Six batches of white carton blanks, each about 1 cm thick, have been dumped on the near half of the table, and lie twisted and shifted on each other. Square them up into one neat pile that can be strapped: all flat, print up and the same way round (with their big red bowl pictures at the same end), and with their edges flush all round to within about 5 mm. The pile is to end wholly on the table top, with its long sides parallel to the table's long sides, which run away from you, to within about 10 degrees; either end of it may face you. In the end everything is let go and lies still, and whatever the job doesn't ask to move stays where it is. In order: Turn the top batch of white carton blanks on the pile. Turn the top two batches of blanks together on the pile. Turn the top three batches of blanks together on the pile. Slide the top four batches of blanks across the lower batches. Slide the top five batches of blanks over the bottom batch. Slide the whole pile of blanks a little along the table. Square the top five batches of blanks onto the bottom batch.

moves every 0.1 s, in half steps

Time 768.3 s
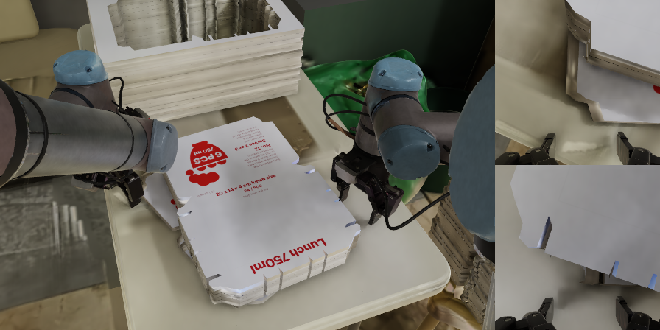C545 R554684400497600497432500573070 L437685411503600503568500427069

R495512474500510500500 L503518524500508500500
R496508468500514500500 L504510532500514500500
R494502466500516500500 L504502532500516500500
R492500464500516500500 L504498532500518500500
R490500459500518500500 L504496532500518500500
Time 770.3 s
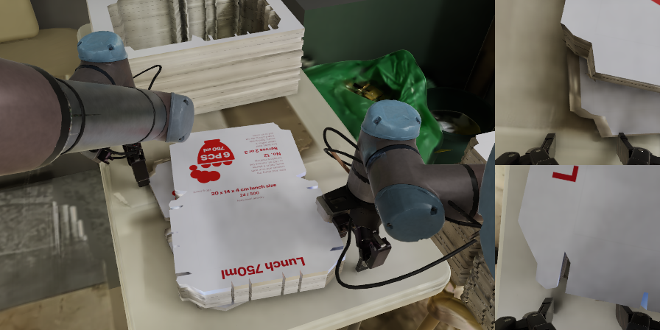C545 R547686376497600498463500593070 L442686427503600502538500408069

R474500455500518502500 L523500523500520498500
R474500457500518502500 L523500523500520498500
R474500457500518502500 L525500523500520498500
R472502457500518502500 L525500521500520500500
R488498467498506500500 L514496505500508500500
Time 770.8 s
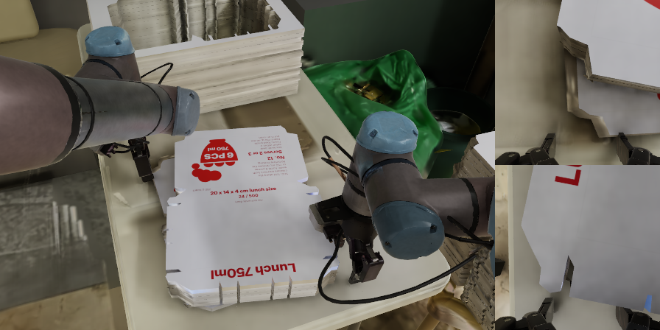C545 R544686370496600499472500596070 L444686431504600501529500404069

R503496480498496500500 L501494488500496500500
R516486501498484500500 L489488471500484498500
R525478519498478500500 L480480459500478498500
R523480523500482500500 L480480467500480498500
R517482523500486500500 L483484475500486500500
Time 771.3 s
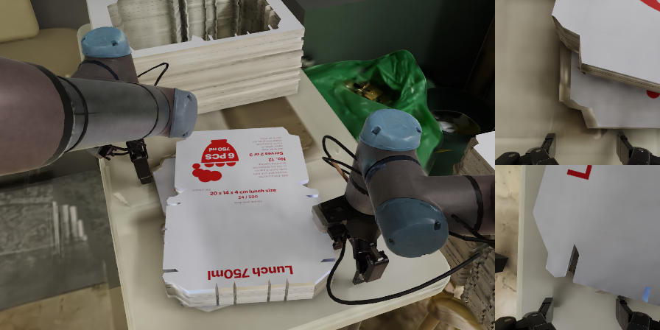C545 R546684370496600498466501594070 L443685427504600501534500406069

R511488515500492500500 L491490486500492500500
R506492508 L494494494
R504496504 L496496498
R504496502 L496496498
R502498502 L498498500
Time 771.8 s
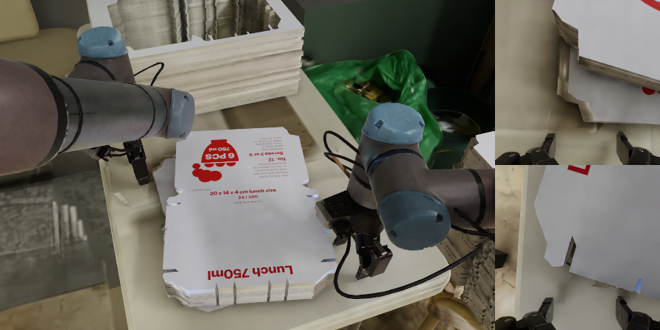C545 R547683371496600498463501593070 L442684426504600501537500407069

hold
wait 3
R500500490500516502500 L506502510500516498500
R503502480500532504500 L509502518500532496500
R492502450500574508500 L534502548500574492500
R482502425499610512500 L557506571500610490500
